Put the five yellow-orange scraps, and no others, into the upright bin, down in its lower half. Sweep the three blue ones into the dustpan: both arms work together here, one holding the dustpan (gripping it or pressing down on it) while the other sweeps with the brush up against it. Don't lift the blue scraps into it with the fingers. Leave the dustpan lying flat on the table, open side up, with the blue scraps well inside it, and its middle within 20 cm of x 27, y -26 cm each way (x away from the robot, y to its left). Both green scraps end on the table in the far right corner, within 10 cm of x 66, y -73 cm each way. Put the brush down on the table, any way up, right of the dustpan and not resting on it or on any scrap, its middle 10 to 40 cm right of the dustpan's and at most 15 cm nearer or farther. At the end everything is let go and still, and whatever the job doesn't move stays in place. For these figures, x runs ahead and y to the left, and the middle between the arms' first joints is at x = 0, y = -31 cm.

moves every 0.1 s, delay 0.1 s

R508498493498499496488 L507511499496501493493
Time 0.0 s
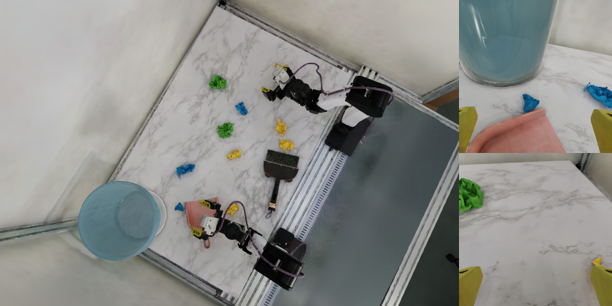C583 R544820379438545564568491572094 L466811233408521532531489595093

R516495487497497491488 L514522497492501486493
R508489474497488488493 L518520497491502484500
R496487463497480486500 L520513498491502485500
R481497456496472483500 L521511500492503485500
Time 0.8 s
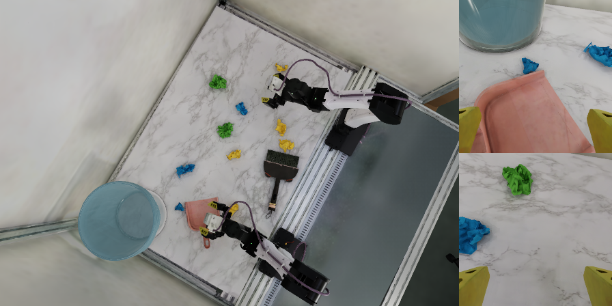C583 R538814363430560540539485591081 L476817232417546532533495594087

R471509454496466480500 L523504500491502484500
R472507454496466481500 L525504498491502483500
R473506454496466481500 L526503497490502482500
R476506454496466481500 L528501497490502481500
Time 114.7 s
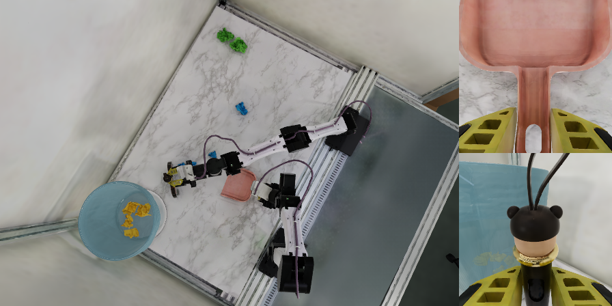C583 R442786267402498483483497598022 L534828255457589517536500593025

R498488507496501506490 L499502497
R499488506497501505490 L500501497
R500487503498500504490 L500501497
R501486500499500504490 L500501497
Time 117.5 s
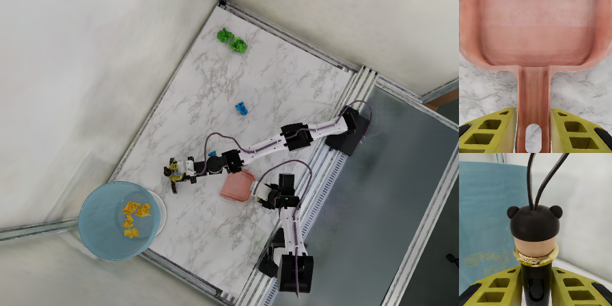C583 R443787274400502493493500600022 L534828254457589515537502593025

R532506517501530484490
R535508513500529484490
R535509514500528484490
R529502512499522488490
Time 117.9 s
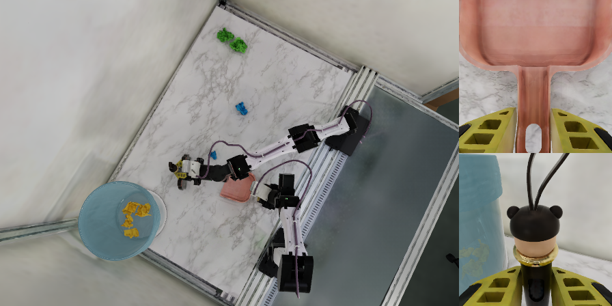C583 R450787277403515518519500598022 L534828254457589515537502593025

R523495508499516492490
R517494506500511494490
R514493504501507496490
R511493502502505497490
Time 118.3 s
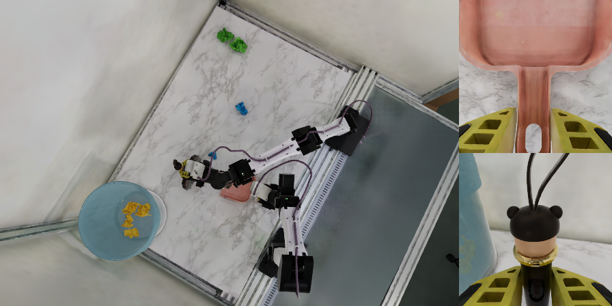C583 R454788279407521531532500595022 L534829254457589515536502593025

R510492501502503498490
R510492500502502498490
R510492499502502498490
R509493499502502498490
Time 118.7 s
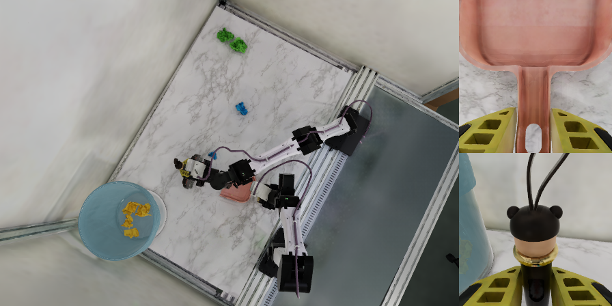C583 R455788280408522533534500594022 L534829254458589515536502593025

R506495499
R503499500
R501504501
R500505502
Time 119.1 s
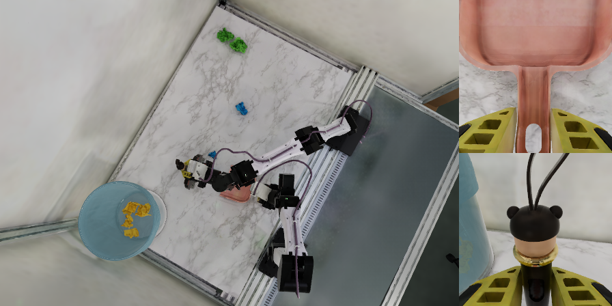C583 R457785279409522535535498594022 L534829254458589515536502593025

R499504501
R499504501
R499503501
R499503501
R499503501
R499503500
R499502500
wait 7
L501499500499500499490
L502499499497500497490
L502498499497500496490
L502498500497500495490
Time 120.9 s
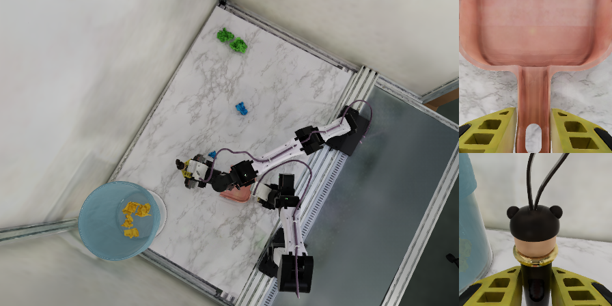C583 R457785279409523535536498593022 L534828254458590515536501593025

R510506498498501496490 L502499500497500497490
R522511497497503492490 L502500499497501498490
R531513495496504490490 L502500499497501498490
R537505491496504490490 L502501499497501498490
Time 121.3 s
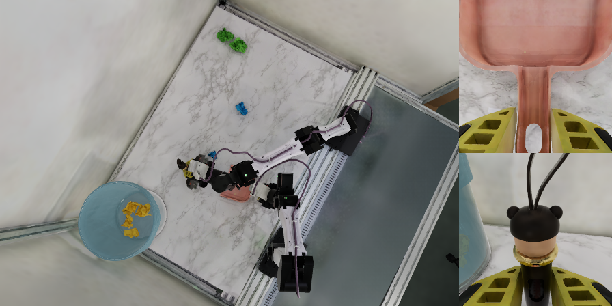C583 R459788280411526536537499593022 L534828255459590515535500594025

R540505488497504489490 L502502499497501498490
R540505490497504489490 L502502498497501498490
R540504497498508490490 L502503498497501499490
R539503503499511492490 L502503498497501499490
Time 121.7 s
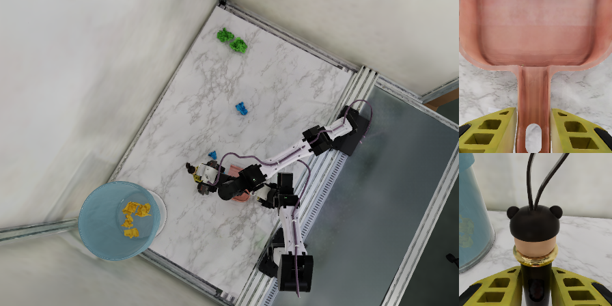C583 R469790275414536536539499592022 L534828255460590515535501594025

R538502508500515494490 L502504497497501499490
R538500512502518496490 L502504497497501499490
R537499512503519497490 L502504497497501499490
R537499511504518496490 L502504497497501499490
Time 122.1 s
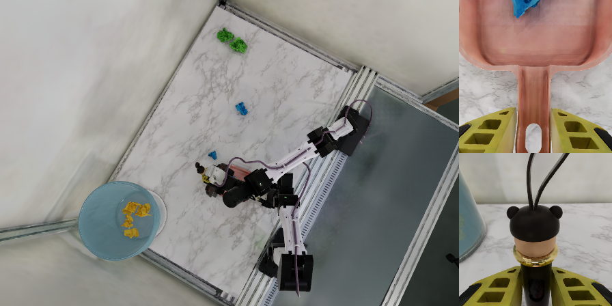C583 R477791275420540545549500587022 L534828255460590514535501594025

R530499508504516498490 L502504497497501499490
R523501506503514499490 L502503497497501499490
R514512504504509498490 L501501496
R508522502506505496490 L500497496498501501490
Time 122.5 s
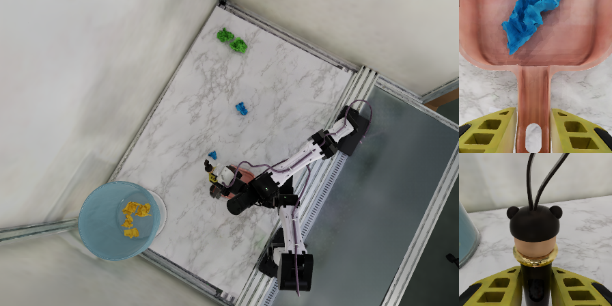C583 R484785275425540553560505580022 L534829255460590514535501594025

R506524503507503495490 L500494496498501502490
R505522502507503495490 L499491496499501503490
R505521502507503495490 L499489497499501503490
R505520502507502495490 L499487499501501504490
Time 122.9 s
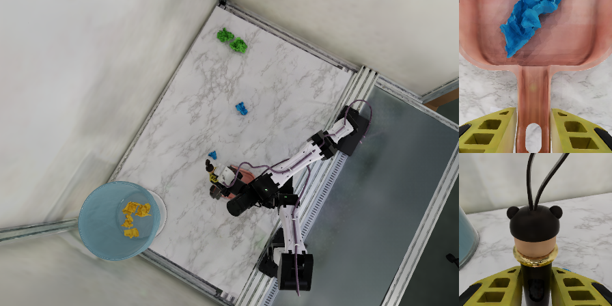C583 R484786276426540554561505579022 L533829254459590513535502594025

R505517502507502496490 L499488500501501504490
R505513502506502497490 L499488501502501503490
R505514502506502497490 L499488502502500503490
R504514501505501496490 L498488502503500503490
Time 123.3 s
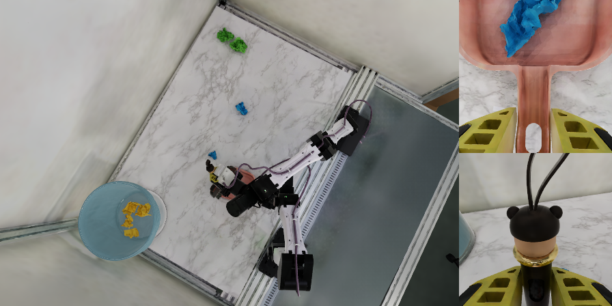C583 R485787276427539556562504578022 L534828254459591512535504593025

R503513501504500495490 L498489502503500503490
R502512499503499495490 L498489502503500503490
R502511498502498495490 L498489502503501504490
R502509498501498495490 L496490503502501504490
